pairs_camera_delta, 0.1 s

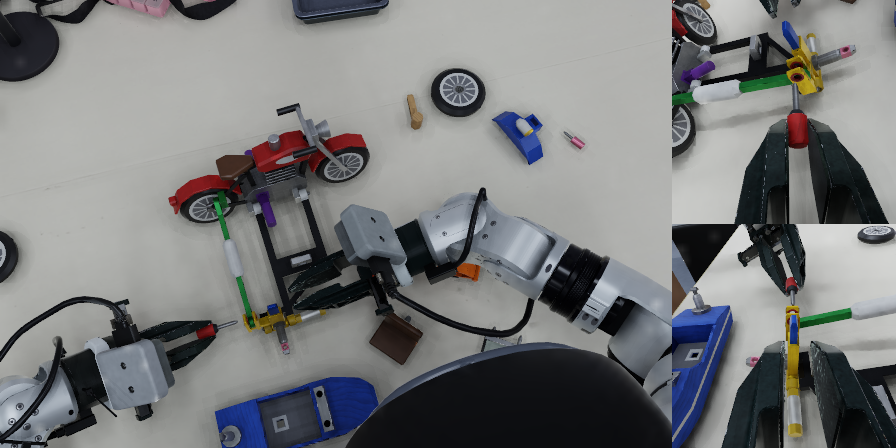R -33 68 635, -91 39 12, -30 -84 45, 14. L -129 106 638, 78 -26 57, 29 96 4, 10. Camera 684, 0 -34 -94

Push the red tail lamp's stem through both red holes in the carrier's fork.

R: position x=+0 y=+0 z=+0 rotation rx=+0.0 ry=+0.0 rz=-0.1 grip=+1 | L: position x=+1 y=+1 z=+2 rotation rx=+1.7 ry=+0.9 rz=+0.8 grip=-10
